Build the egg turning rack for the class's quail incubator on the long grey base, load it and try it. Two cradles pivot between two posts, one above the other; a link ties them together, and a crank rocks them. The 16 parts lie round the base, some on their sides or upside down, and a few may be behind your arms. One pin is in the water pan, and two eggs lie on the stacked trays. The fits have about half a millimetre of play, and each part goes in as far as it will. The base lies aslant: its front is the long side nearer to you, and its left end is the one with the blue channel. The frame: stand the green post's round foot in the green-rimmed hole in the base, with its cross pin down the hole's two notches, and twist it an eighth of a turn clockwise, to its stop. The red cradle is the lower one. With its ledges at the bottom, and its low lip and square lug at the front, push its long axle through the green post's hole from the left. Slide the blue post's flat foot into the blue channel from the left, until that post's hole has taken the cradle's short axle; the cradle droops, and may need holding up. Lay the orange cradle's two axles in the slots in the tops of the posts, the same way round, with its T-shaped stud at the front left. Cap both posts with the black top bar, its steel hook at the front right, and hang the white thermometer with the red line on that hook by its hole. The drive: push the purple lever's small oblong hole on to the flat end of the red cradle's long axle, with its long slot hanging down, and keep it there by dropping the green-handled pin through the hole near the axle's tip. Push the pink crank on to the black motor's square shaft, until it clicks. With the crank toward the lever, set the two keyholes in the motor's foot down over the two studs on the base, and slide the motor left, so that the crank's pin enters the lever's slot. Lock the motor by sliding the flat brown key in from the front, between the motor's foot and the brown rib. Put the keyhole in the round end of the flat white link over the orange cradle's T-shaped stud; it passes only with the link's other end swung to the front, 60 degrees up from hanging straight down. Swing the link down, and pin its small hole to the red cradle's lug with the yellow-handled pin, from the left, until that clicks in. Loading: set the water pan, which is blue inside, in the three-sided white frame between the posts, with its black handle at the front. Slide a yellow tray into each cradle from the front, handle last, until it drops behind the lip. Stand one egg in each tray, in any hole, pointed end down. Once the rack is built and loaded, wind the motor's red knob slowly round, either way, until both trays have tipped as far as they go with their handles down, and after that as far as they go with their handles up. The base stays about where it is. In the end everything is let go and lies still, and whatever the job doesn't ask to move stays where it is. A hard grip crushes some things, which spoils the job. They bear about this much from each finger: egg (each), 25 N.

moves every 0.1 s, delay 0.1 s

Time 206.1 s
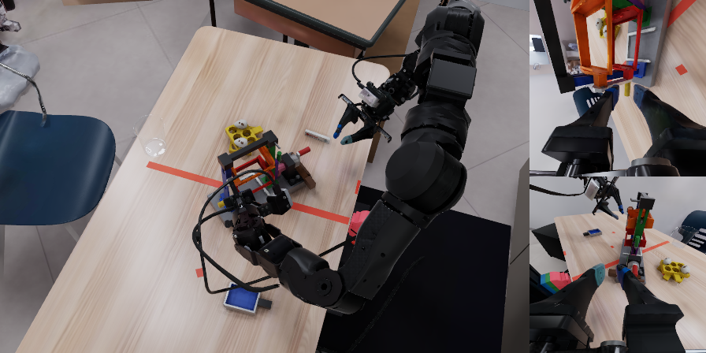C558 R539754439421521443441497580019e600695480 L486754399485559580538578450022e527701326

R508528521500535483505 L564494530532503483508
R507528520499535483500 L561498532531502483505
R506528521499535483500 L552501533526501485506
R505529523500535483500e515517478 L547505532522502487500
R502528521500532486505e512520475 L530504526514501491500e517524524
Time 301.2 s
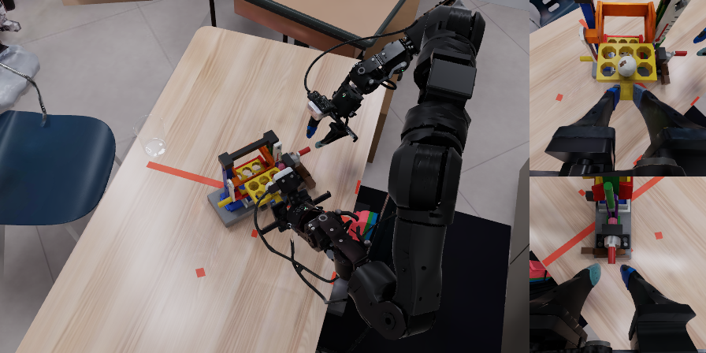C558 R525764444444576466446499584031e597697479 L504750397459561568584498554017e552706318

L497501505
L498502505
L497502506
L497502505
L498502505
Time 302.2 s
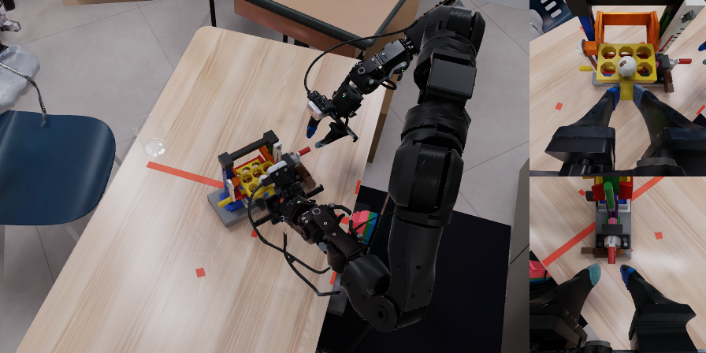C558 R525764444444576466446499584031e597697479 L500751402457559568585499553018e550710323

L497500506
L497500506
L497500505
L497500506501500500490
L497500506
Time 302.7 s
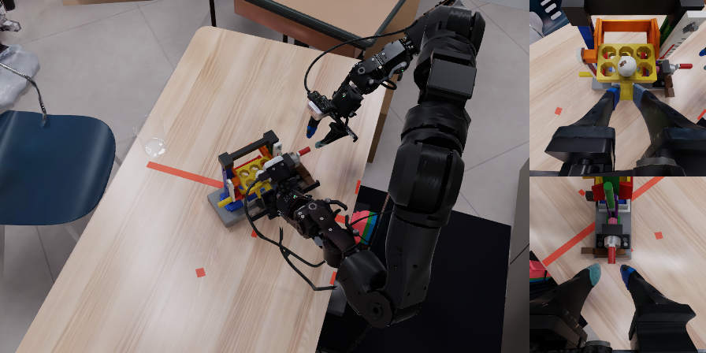C558 R525764444444576466446499584031e597697479 L498751404457559569585499553018e549712325

L497500506501500501490
L497500506
L497500507501500501490
L497500506
L497500506
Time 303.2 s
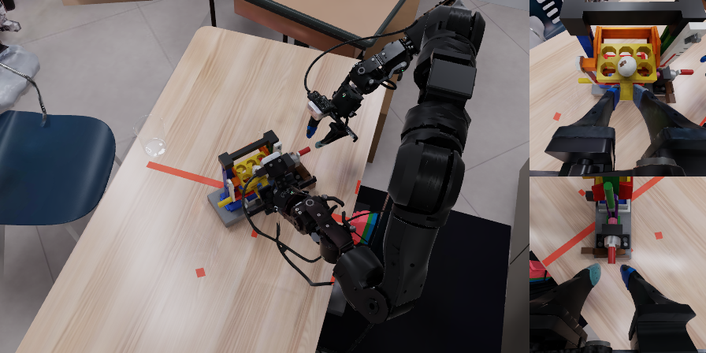C558 R525764444444576466446499584031e597697479 L497751407456557570584500554018e548714328

L496500506
L497500506501501500490
L497500505
L497499506
L497499506
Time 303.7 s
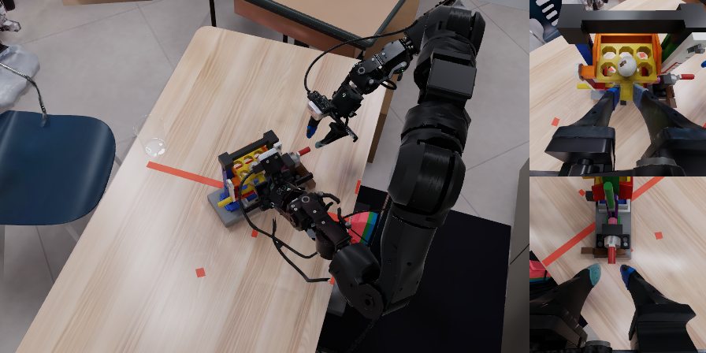C558 R525764444444576466446499584031e597697479 L495751410456556570585499553018e547715330

L497500506
L497500506
L497499506
L499500503
hold
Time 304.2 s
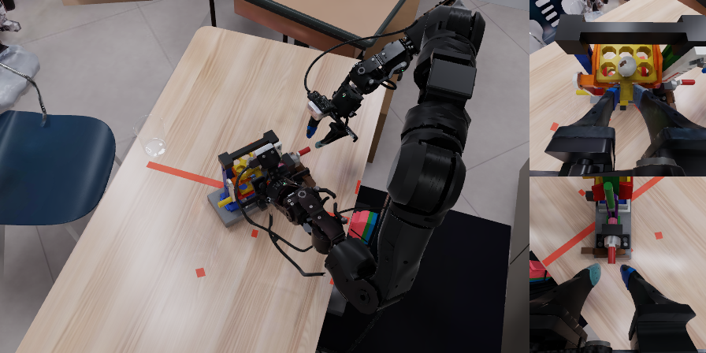C558 R525764444444576466446499584031e597697479 L493751413456556570585499553018e545716332

hold
hold
L500501501501500501490
L500503500502500501490
L501503500
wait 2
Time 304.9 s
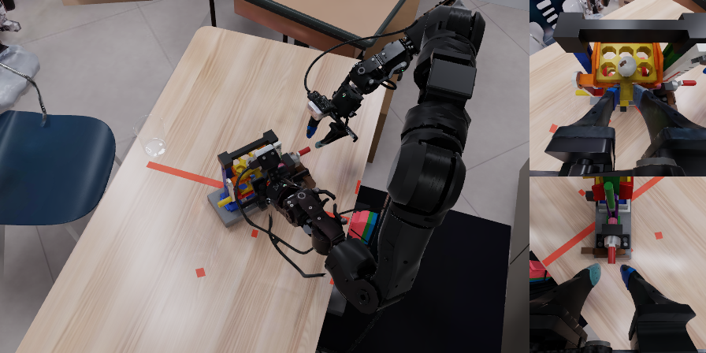C558 R525764444444576466446499584031e597698479 L493751413456554571585499553018e545717332

hold
R497507496 L500500500500500500514
R493514492500499501500 L499499501500500500510
R490515490 L504493492500500500507
R488513492 L509488483
R491507495500500501469 L514494472505499504507
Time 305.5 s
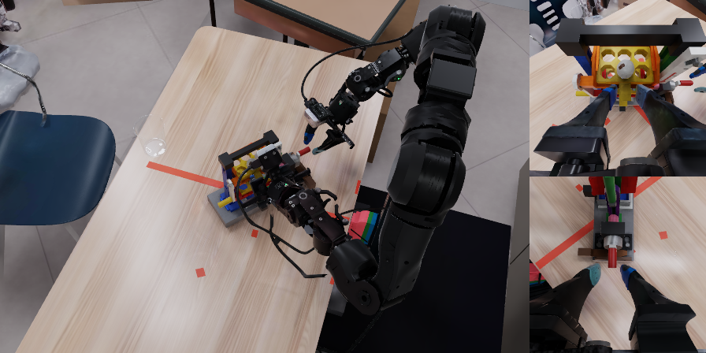C558 R524769442445576466446498584031e595702477 L494749412456554572585499553027e547715330

R495502498500500501469 L516502467511497508507
R498499499500500501484 L521508462509499506510
R498499499500500500488 L521505462508500506507
R498499499500500500488 L514504469504500504500
R498499499500500501488 L509507477501501500500
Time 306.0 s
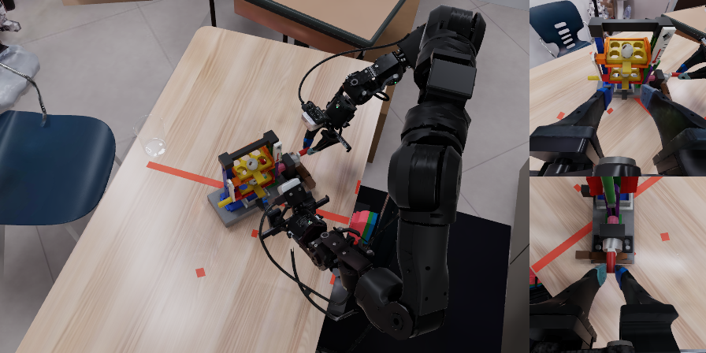C558 R522770442445576466446498584012e594704475 L504748395449533579584499555040e556706318

R498499498 L503504487
R498499499 L500503494
R498499499 L500501498
R499499498 L500501498
R499499499 L500501498
L500501498
hold
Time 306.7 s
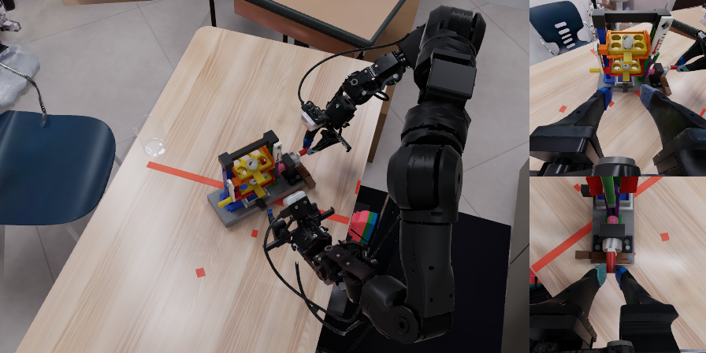C558 R522770442445576466446498584012e594704476 L504749392449533580584500554040e557703316

hold
R499499499
R499500499
R501500499
R504499499500500499490
R504500497
R504501494
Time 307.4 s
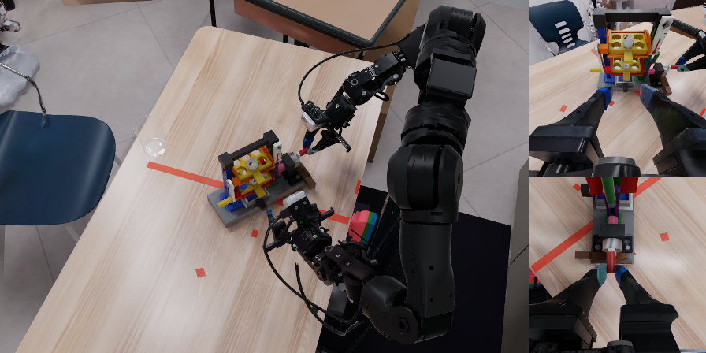C558 R522770442444576467446498584012e594704475 L504749392449533580584500554040e557703315

R505502493
R505502493498499500490
R505503494
R505504495
R504504495
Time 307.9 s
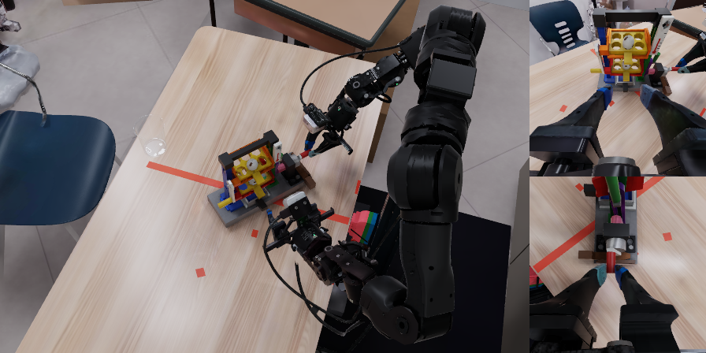C558 R523771440444576466446498584012e595704475 L504749392449533580584500554040e557703315

R504504495
R504504496
R503504497
R503504497
R503505497
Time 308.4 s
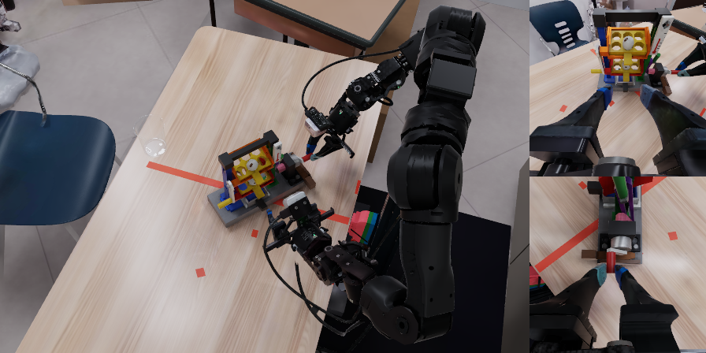C558 R524772438444576466446498584012e595705474 L504749392449533580584500554040e557703315

R503505498
R502505498
R502505498
R501505499
R500504500
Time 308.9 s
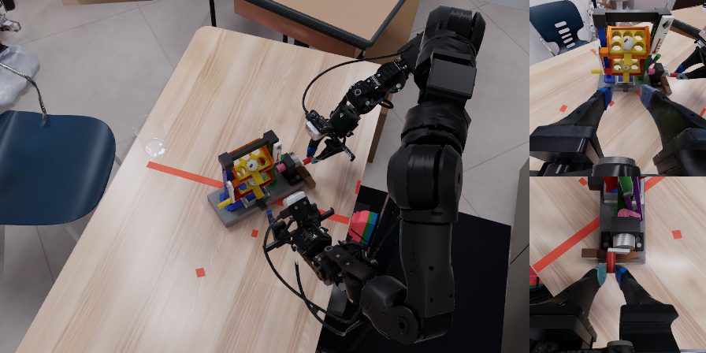C558 R525774438444576465446499584012e595706473 L504749392449533580584500554040e557703315

R501505500
R501505501
R500505501
R500505501
R500504502
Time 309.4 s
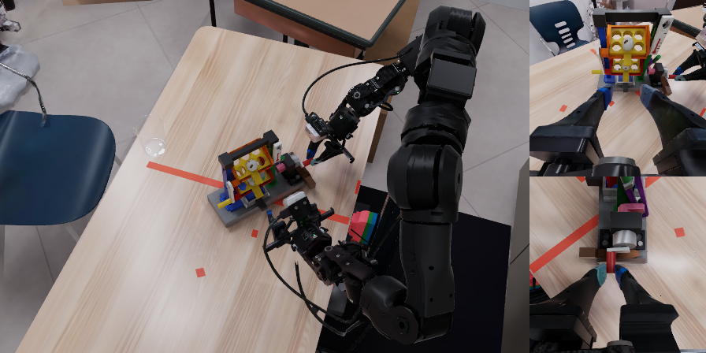C558 R525777438444576466446499584012e594707473 L504749392449533580584500554040e557703315

R500504502
R499504502
R500503502
hold
hold
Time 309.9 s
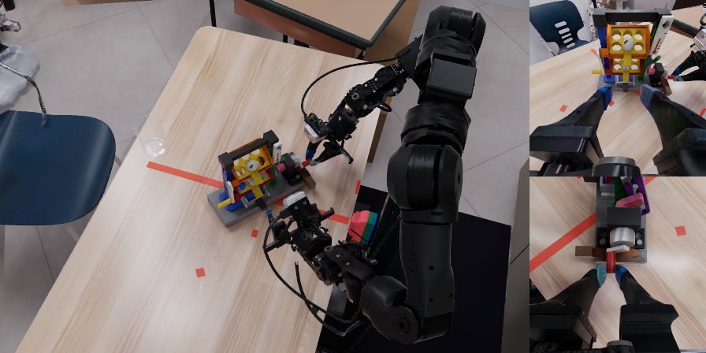C558 R524778438444576466446499584012e594708472 L504749392449533580584500554040e557703315

hold
hold
hold
R501502501501500499490
R500502502
R499503504
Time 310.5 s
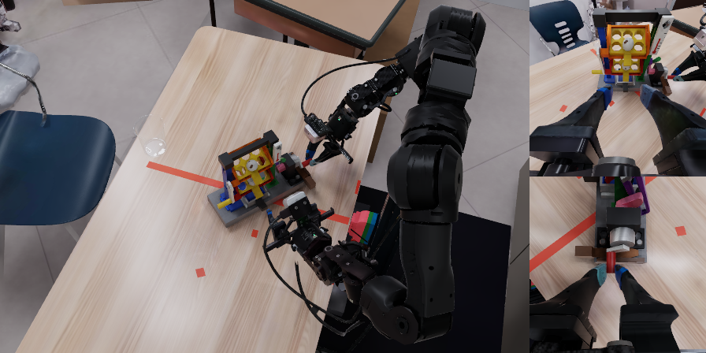C558 R524778439444576466446499584012e593708472 L504749392449533580584500554040e557703315

R498503504
R498503505
R497502505
R497502506
R497502506
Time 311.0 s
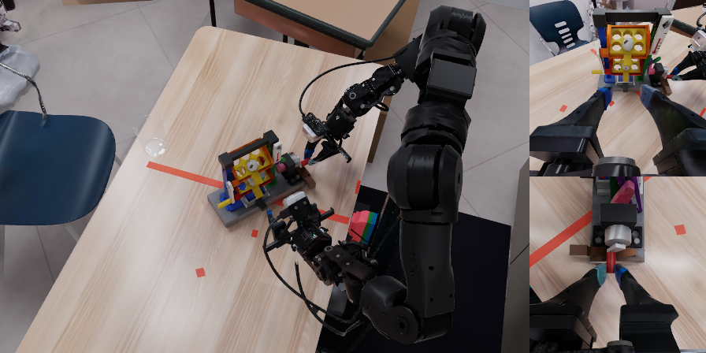C558 R523779440445576465446499584012e592708472 L504749392449533580584500554040e557703315

R497501506
R497500506
R497500507
R497500508
R497500508
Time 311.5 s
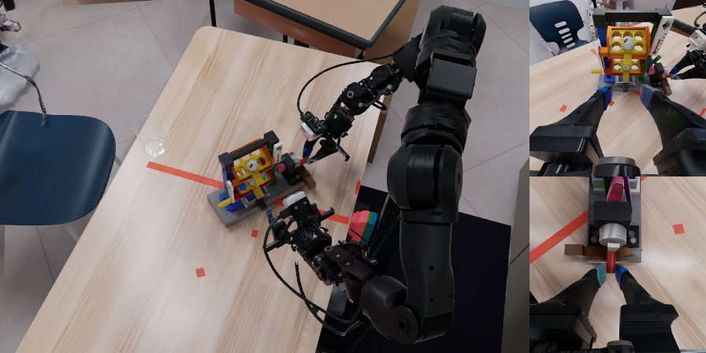C558 R523780441445576465445500584012e592708472 L504749392449533580584500554040e557703315

R497499507502501500490
R496498508
R496497508
R496496508
R495495508
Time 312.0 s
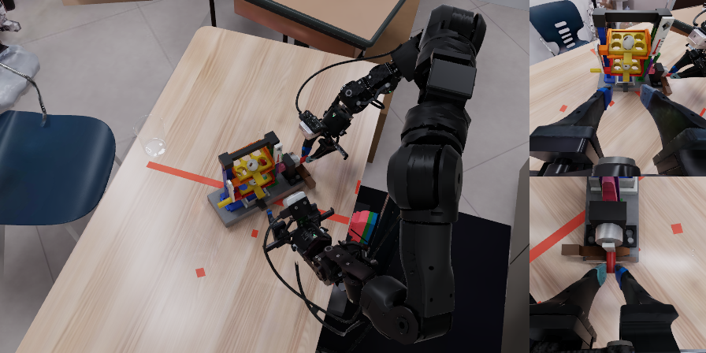C558 R522779442446576465445500584012e591708472 L504749392449533580584500554040e557703315

R500500500500500500490
R500500500
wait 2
R499500500
R499500500501501502490
R499500503
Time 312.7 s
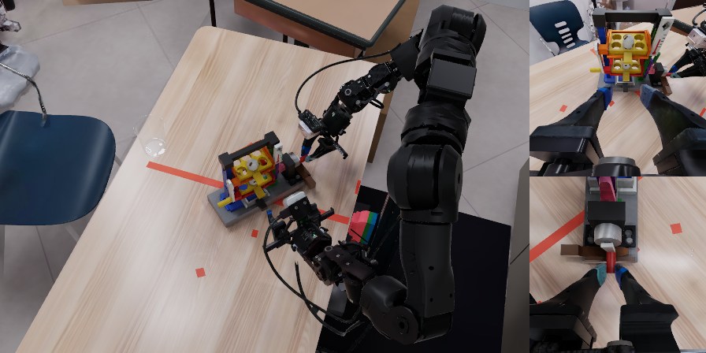C558 R522779442446577465445500584012e591708472 L504749392449533580584500554040e557703315

R498499505
R497497505
R496497505
R495496506
R495495507
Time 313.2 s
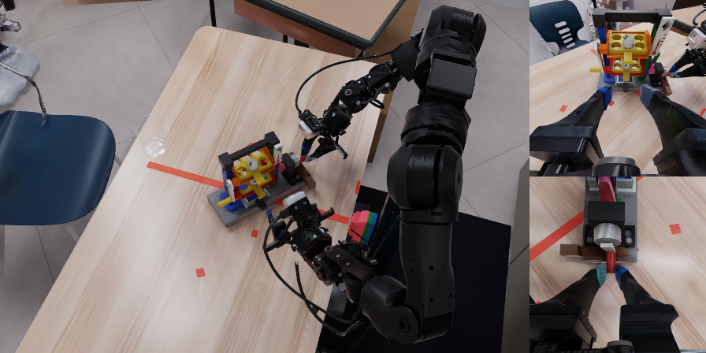C558 R522779442446576465445500584012e591708473 L504749392449533580584500554040e557703315

R494493507
R494493509
R495493508
R497493505
R498494503
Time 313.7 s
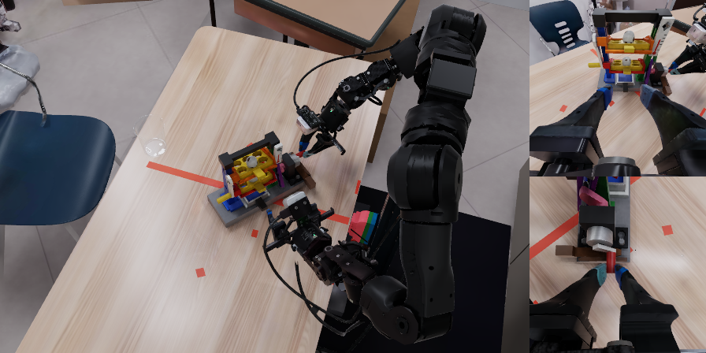C558 R520778445445576466446499584012e591707473 L504749392449533580584500554040e557703315

R498495502
R499497501
R499497501
R499498501
hold
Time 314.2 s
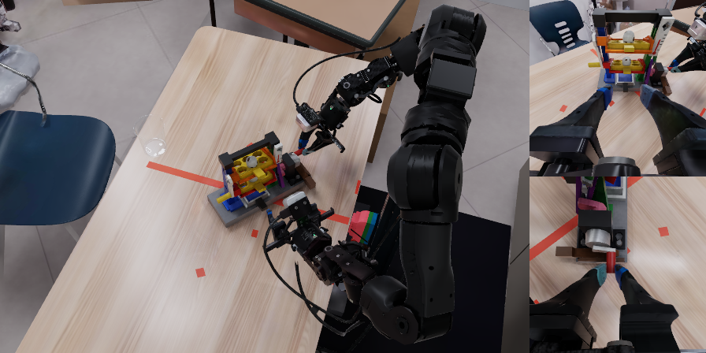C558 R520776446445576466446498584012e591707474 L504749392449533580584500554040e557703315

hold
hold
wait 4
R500500499500500500518
R501501498500500500518
R505495501500500500513
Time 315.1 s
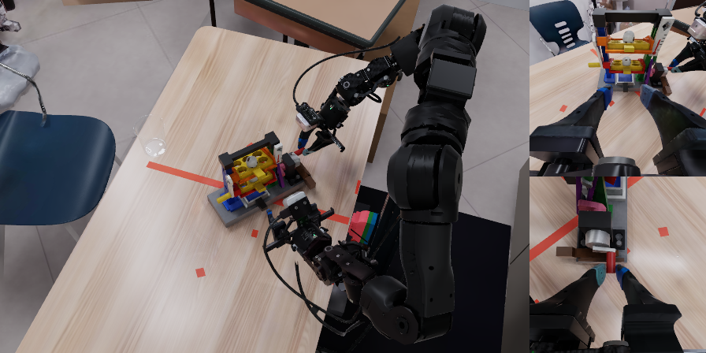C558 R520776446445576466446499584027e592705475 L504749392449533580584500554040e557703315

R509489504
R514484507
R517481507
R515484505
R512488503
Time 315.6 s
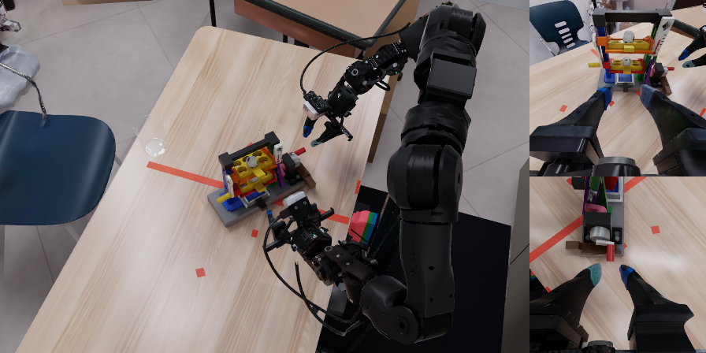C558 R524768449445576466446498584028e595700478 L504749392449533580584500554040e557703315

R507495500
R504500499
R502501497
R502501498
R502502498
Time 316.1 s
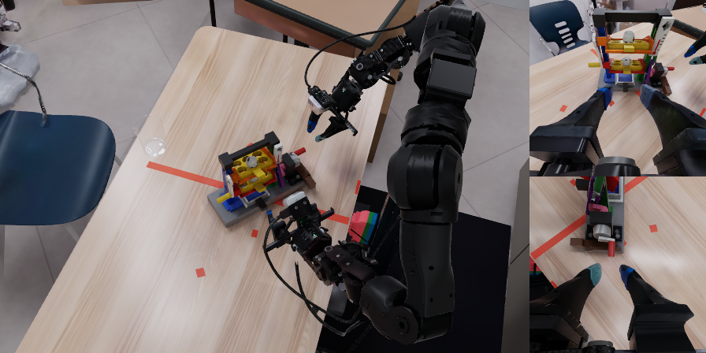C558 R526766450445576466446498584028e597696480 L504749392449533580584500554040e557703315

R502502499
R502502499
R501501499
hold
hold
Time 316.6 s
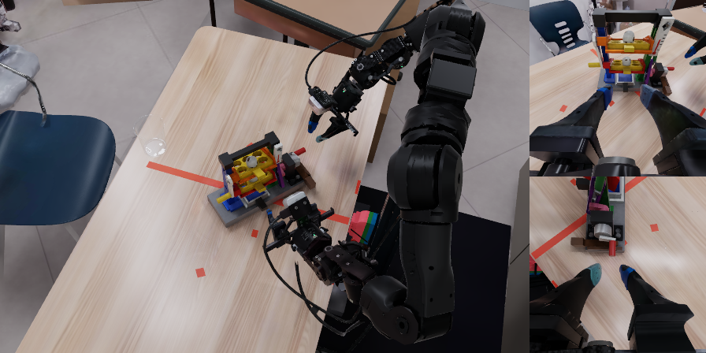C558 R527766450445576466446498584028e597696480 L504749392449533580584500554040e557703315

hold
hold
hold
hold
hold
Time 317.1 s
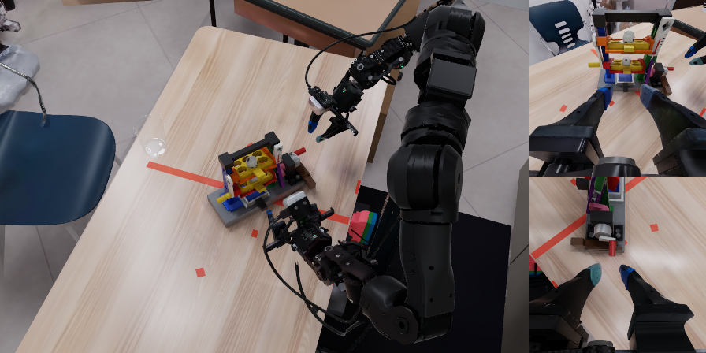C558 R527766450445576466446498584028e597696480 L504749392449533580584500554040e557703315

hold
hold
hold
hold
hold
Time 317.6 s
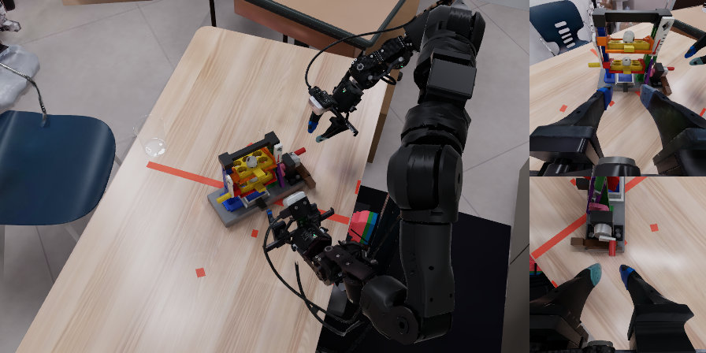C558 R527766450445576466446498584028e597696480 L504749392449533580584500554040e557703315

done
